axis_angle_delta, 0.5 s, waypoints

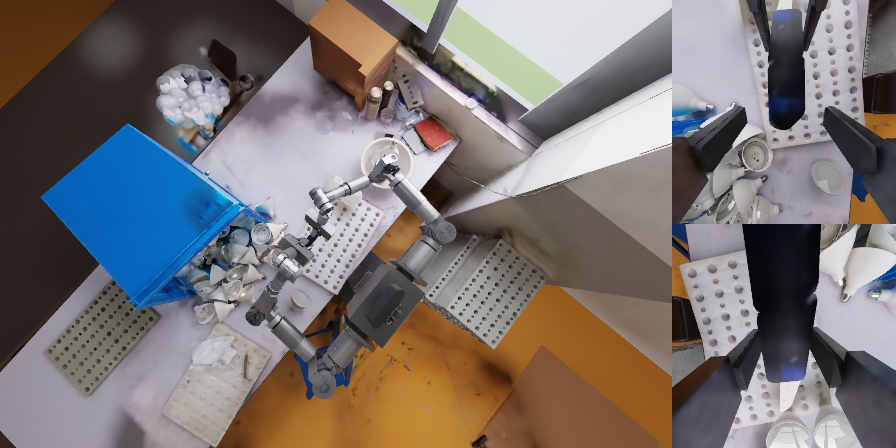R 427 -45 258, 0 29 -96, 100 0 0, 37. L 428 40 308, 1 -29 -96, -100 0 -1, 62. Camera 288 -30 1511, 7 -8 -99, -76 -65 0

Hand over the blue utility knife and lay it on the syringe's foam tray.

right position: 0.0 0.0 0.0; rotation: -0.48 0.50 -0.72 0.1; gripper: 0.0
left position: 0.0 -0.7 -3.1; rotation: 0.65 0.67 0.37 0.6; gripper: 1.8
